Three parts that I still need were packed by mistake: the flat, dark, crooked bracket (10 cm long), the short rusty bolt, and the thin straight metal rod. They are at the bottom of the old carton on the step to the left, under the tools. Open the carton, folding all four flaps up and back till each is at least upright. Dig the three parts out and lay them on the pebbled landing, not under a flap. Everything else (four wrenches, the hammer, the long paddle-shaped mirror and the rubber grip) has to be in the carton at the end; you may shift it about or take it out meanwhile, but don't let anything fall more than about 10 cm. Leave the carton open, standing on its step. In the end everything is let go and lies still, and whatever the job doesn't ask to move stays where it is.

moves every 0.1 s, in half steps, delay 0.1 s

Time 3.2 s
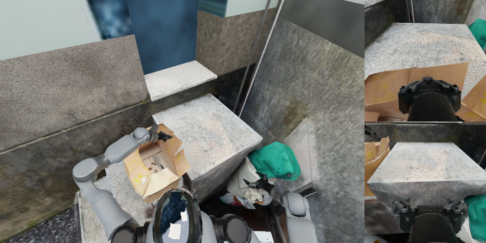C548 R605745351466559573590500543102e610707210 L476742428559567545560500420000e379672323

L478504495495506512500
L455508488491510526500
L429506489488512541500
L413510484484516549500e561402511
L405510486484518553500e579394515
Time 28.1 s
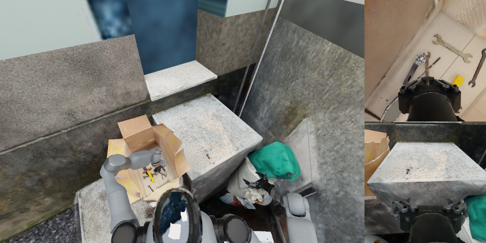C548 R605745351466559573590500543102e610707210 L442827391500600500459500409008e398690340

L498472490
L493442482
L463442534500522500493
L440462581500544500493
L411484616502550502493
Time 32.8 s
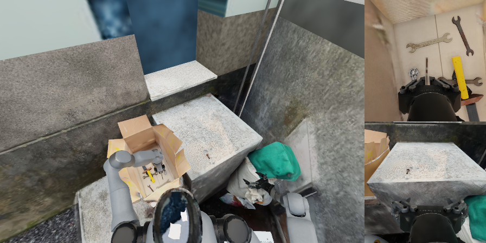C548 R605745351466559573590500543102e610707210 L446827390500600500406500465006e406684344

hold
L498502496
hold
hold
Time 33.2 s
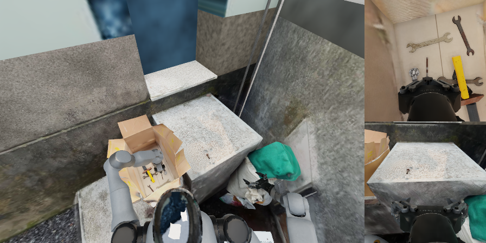C548 R605745351466559573590500543102e610707210 L446828390500600500406500465000e406684344

hold
hold
L498502498500500500514
L500502498500500500514
L500500500500500500512
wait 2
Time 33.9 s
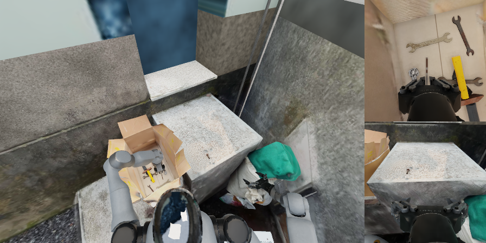C548 R605745351466559573590500543102e610707210 L446828390500600500406500465013e406684344

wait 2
L500504500
L500508500
L500508500500500502487
L500506498500500502487
L500502500500500500493
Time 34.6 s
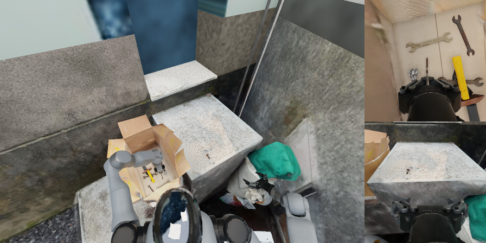C548 R605745351466559573590500543102e610707210 L446828390500600500406500465006e406684344

hold
Le508496504
Le508496504
hold
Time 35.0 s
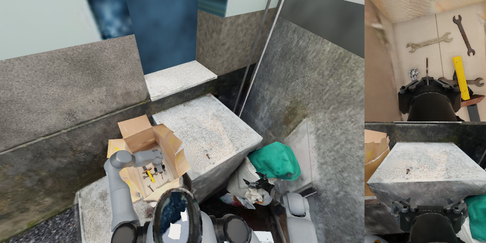C548 R605745351466559573590500543102e610707210 L446829390500600500406500465005e406684344

hold
hold
L498470500
L498440500
L510398502
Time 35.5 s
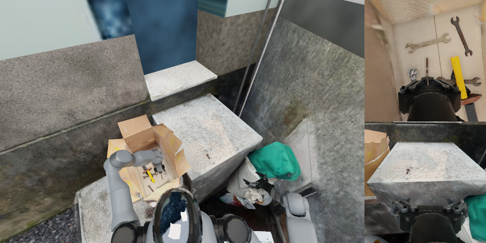C548 R605745351466559573590500543102e610707210 L445825390499600500406499465005e406681343

L518376495500500496496
L532366493504500492496
L538368488504500492496
L545370484504500492496
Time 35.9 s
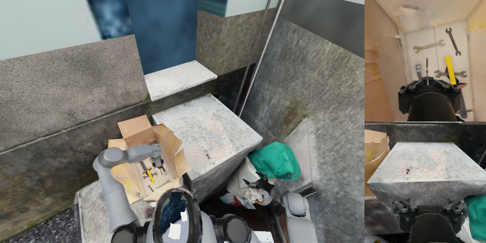C548 R605745351466559573590500543102e610707210 L448801389502600501407502464005e400666337

L546370488504500490496e464448454
L541370486504498490496e464456454
L543370486504498490496
L546366490506500492496
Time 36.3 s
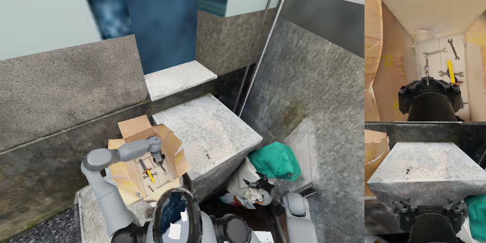C548 R605745351466559573590500543102e610707210 L455775387508600503408508462005e395654328

L542368490506500492496
L546370490506498490496
L552372492506498490496e490468466
L568380495506498490496e505472480
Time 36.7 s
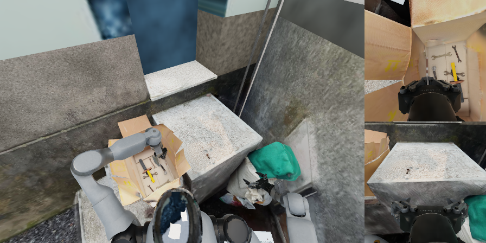C548 R605745351466559573590500543102e610707210 L464749384513599505409514461005e393644320

L582388498508498490496
L600406502508498490496
L612422505507498488496
L623450509506498490496
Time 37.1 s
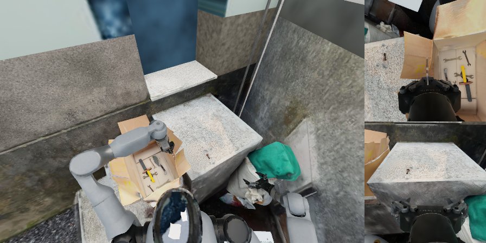C548 R605745351466559573590500543102e610707210 L481729383521597509411523459005e399638319

L631466512506498490496
L637490512506498490496
L635506514506496490496
L625536512504498490496e573532555
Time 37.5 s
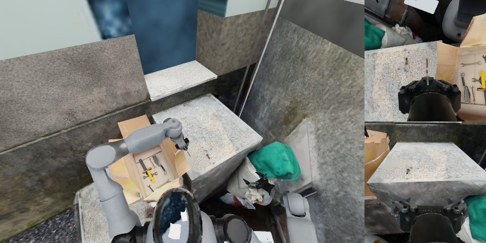C548 R605745351466559573590500543102e610707210 L507724386527595514414530458005e413636325

L615558517502498492496e567550561
L589590516500498494496
L575604517502500494496
L549620518
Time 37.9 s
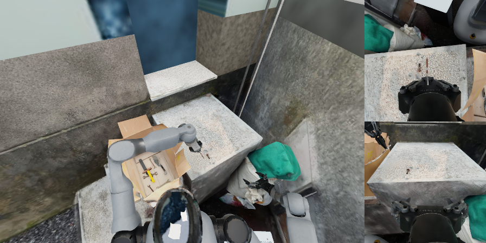C548 R605745351466559573590500543102e610707210 L529738389532593516417536458005e427645336

L539628516e528594553
L531612515e518596547
L532594507498498496496
L528560509
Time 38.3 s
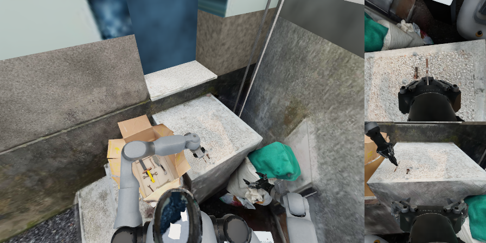C548 R605745351466559573590500543102e610707210 L536762393532593516417536458005e434660345

L516548507
L510522508500500500514e497544512
L504508502500500500511e486540511
L506496500500500496509
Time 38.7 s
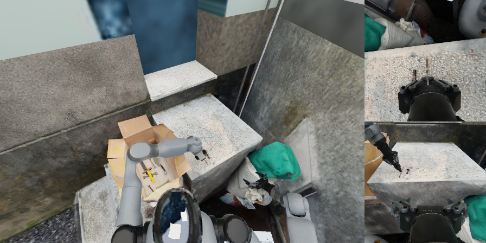C548 R605745351466559573590500543102e610707210 L539771394532593517417536458010e436668348

L504496500
L504498498
L504496498
L504496498
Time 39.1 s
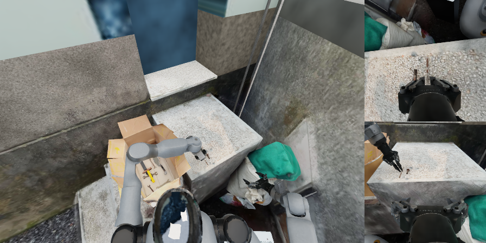C548 R605745351466559573590500543102e610707210 L539770394533593517417537458015e434669348

L504496498
L504498498
L504498498
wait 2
L492468492
L479438489
L471394487500498502500
L467376481e457452478
L465364484502500502500e451454474
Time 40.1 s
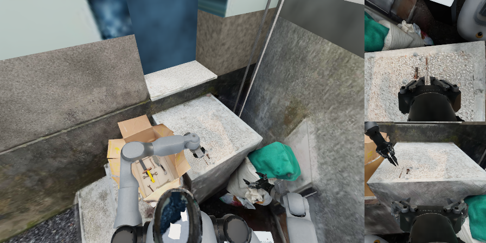C548 R605745351466559573590500543102e610707210 L534756392532593516417536457015e429663345

L457370482
L433386481500498504519
L407402482498498508519
L383440485498496510513
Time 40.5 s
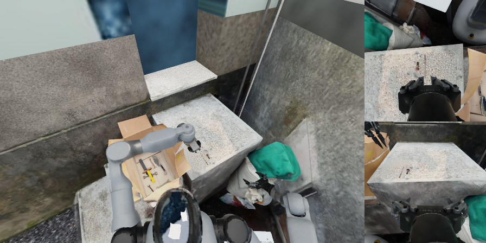C548 R605745351466559573590500543102e610707210 L522732388529594516417533456025e418653339

L373464488500496508500
L363494486498498510500
L363506488499498512500e421480441
L363524488497496512500e429482441
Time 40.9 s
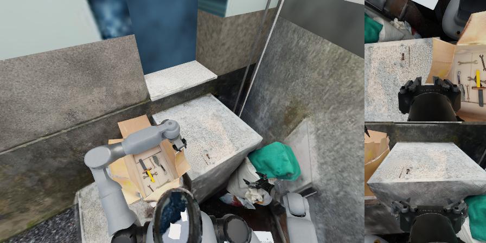C548 R605745351466559573590500543102e610707210 L495725386522596516416527454033e401650329

L364530492497496512500
L370552492497496512500
L378564493499496512500
L389584491497496512500e456512464
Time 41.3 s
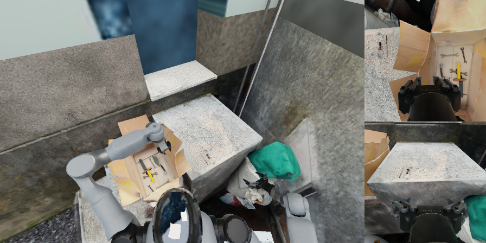C548 R605745351466559573590500543102e610707210 L468733385514598516415520451033e387650319

L400596492496496510500e467512473
L408606496497496512500
L418614498496496510500
L428622495494496510500
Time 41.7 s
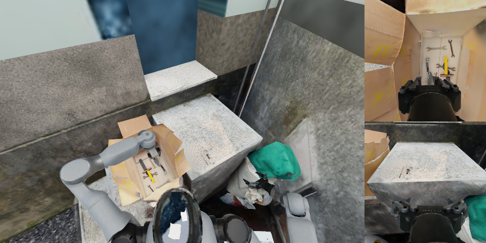C548 R605745351466559573590500543102e610707210 L448752386506599515415513448033e380655315

L428624495494496510500
L430624497496496510500
L426622499496494508500
L430622501496494508500
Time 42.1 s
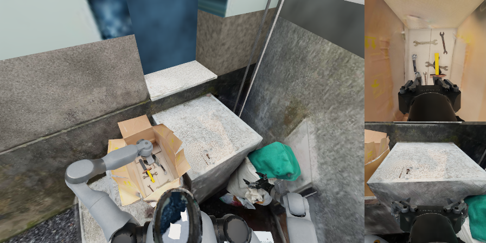C548 R605745351466559573590500543102e610707210 L434777386498599513416506447033e378664318

L428624503496494510500
L444624504498496508500
L458622508
L474596507
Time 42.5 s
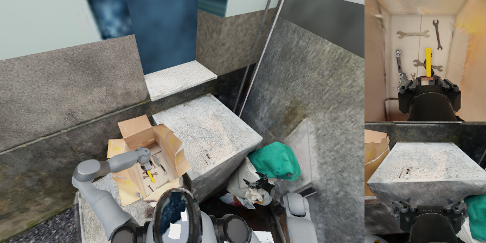C548 R605745351466559573590500543102e610707210 L422802387493599512417501445033e378673323

L482568507
L494530508
L494510502
L496500502
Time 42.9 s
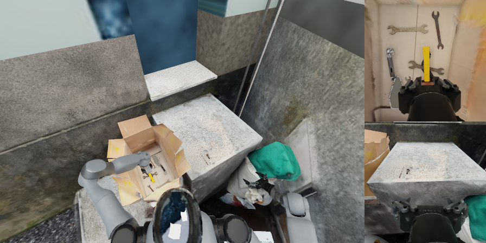C548 R605745351466559573590500543102e610707210 L420813387493599511417500444033e380680326

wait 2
L496518504
L492536506500498502500
L492542504
L492538506
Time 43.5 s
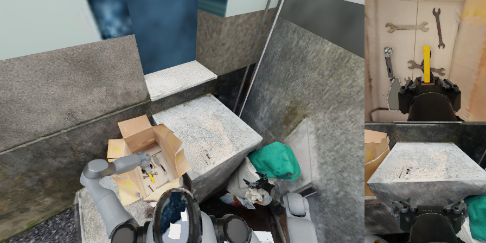C548 R605745351466559573590500543102e610707210 L420818388492599511417500444033e382682328

L492534506
L494532502
L496518502500500500467
L498506502500500500467
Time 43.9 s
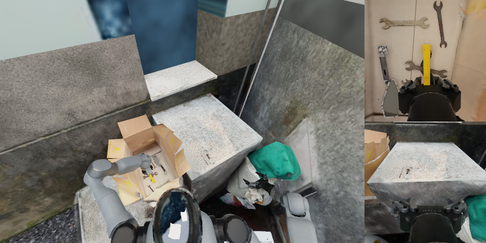C548 R605745351466559573590500543102e610707210 L419824389492599511418500443027e383685330

L498500502500500500478e508492506
L496500502500498502481e508492506
L496500500500500502481
L496500500500500500481
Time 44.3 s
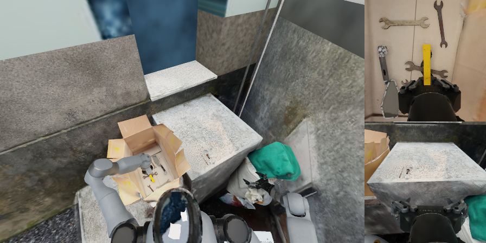C548 R605745351466559573590500543102e610707210 L419825389492599511418500443020e384685331

hold
hold
L496472502
L496442504
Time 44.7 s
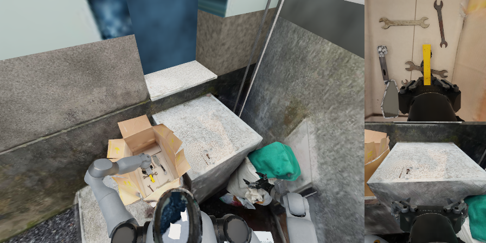C548 R605745351466559573590500543102e610707210 L418824389492599511418500443020e384684331

L484442555
L470464597
L452482630504496502490
L446494635504496504490
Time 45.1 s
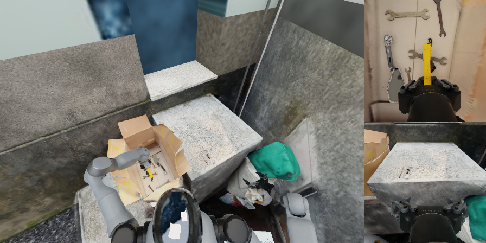C548 R605745351466559573590500543102e610707210 L414816400493599510417499444020e386682332

L448500630504496502490
L448500626506494502490
L460522594506496502490
L475542559
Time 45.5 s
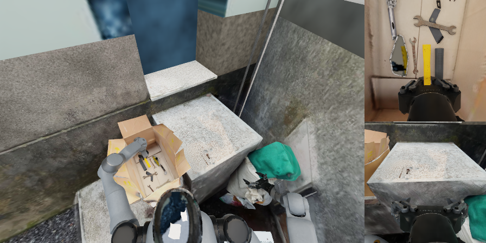C548 R605745351466559573590500543102e610707210 L406818423491599512418499443020e397691340

L485552523
L493544512
L498522508502498500514e525510511
L500506506500498500512e520494509
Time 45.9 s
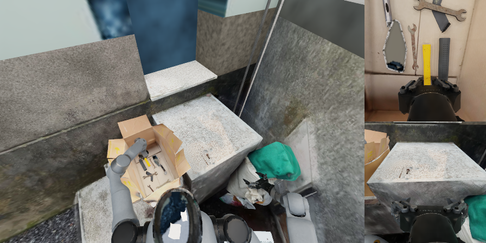C548 R605745351466559573590500543102e610707210 L403827427491599512418500443020e403700343

L500502504500500502510
hold
hold
hold
